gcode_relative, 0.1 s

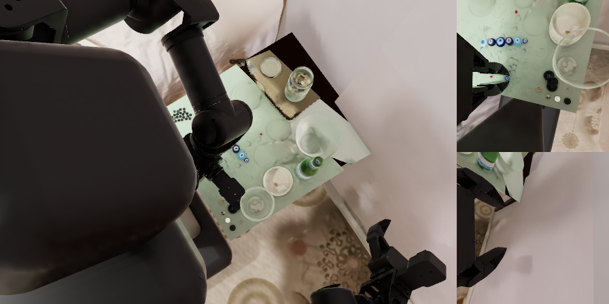R 469 -337 159, 78 22 -59, 27 -96 0, 94. L 157 50 17, 0 1 -100, -98 -19 0, 12. Camera 137 -102 986, 10 17 -98, 85 -52 0

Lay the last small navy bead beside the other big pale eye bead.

T1 G91 G1 X0.0 Y0.0 Z0.0 A0.0 B0.0 C0.0 S94.4
T2 G91 G1 X5.9 Y8.6 Z4.0 A0.0 B0.0 C0.0 S4.2
